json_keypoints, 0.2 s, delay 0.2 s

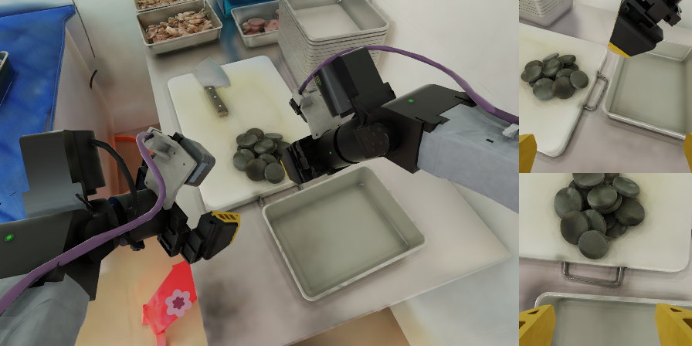R 370 8 161, 46 31 -83, 51 -86 -3, 62. L 256 161 216, 57 -65 -50, -74 -67 3, 93. Camera 27 81 593, 58 3 -81, 3 -100 -1
{"right": {"points": [314.2, -28.8, 261.0, 348.8, 43.0, 162.4, 390.8, -27.1, 159.9]}, "left": {"points": [187.1, 239.0, 275.5, 214.2, 122.8, 217.5, 297.7, 198.8, 214.2]}}

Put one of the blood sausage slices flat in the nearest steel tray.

{"right": {"points": [317.8, -23.1, 262.3, 356.6, 49.5, 165.7, 398.0, -21.7, 163.9]}, "left": {"points": [185.4, 238.6, 275.5, 211.7, 121.4, 219.3, 296.2, 196.3, 216.2]}}
